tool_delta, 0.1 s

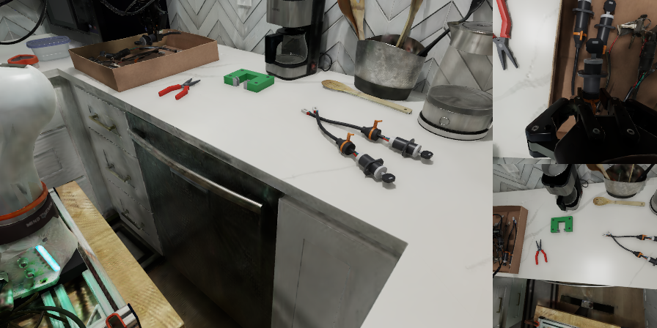R -329 269 1165, -2 100 5, -82 -4 56, 31. Camera 392, -1 58 81, 100 2 0

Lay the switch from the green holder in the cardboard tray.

R481497533505500492469
